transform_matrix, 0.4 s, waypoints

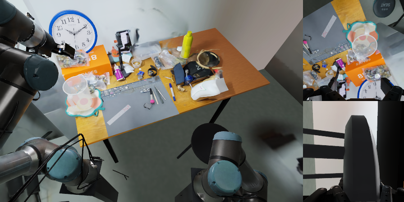R 281 -551 -426, 93 37 5, -4 -2 100, 62. L 367 364 432, 48 -1 -88, 2 100 0, 88. Camera -158 -27 927, 56 3 -83, 7 -100 2
right matrix: -0.375 -0.043 0.926 0.281 0.927 -0.016 0.374 -0.551 -0.002 0.999 0.046 -0.426; gripper: 0.062
left matrix: -0.876 0.017 0.482 0.367 0.016 1.000 -0.007 0.364 -0.483 0.002 -0.876 0.432; gripper: 0.088

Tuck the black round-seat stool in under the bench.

right matrix: -0.410 -0.052 0.910 0.342 0.912 -0.019 0.410 -0.519 -0.004 0.998 0.055 -0.382; gripper: 0.021
